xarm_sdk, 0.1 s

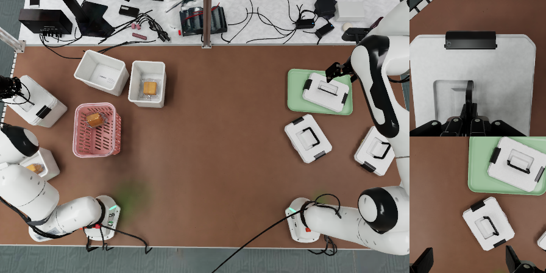R 528 -516 477, -7 -1 -100, 0 -100 1, 89. L 577 944 179, -2 0 -100, 79 -61 -1, 8. Camera 142 -3 1302, 19 0 -98, 1 -100 0
right.set_servo_cartesian([528.1, -515.7, 477.2, 179.2, 4.1, 0.1])
right.set_gripper_position(849)
left.set_servo_cartesian([577.4, 943.6, 179.2, -179.2, 0.5, 52.2])
left.set_gripper_position(75)

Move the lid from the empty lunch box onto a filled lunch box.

right.set_gripper_position(850)
left.set_servo_cartesian([575.0, 941.6, 180.6, -179.1, 0.9, 52.3])
left.set_gripper_position(0)
